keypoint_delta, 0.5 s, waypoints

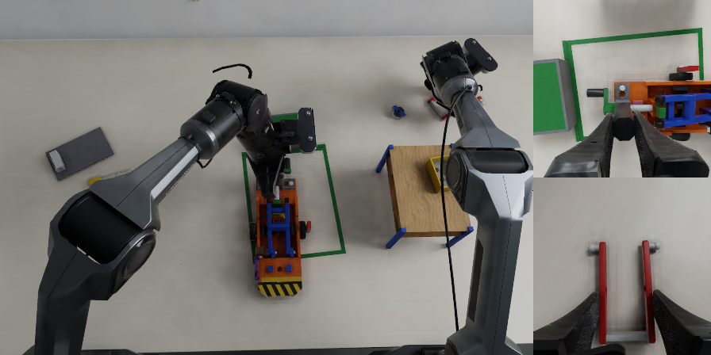R 407 829 556, 43 87 24, 50 -1 -87, 56. L 20 750 352, 26 97 1, 4 0 -100, 22. Camera 850, 0 91 41, 100 0 0

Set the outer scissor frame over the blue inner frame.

R505501503496498516509499491 L500500500499500522501500478
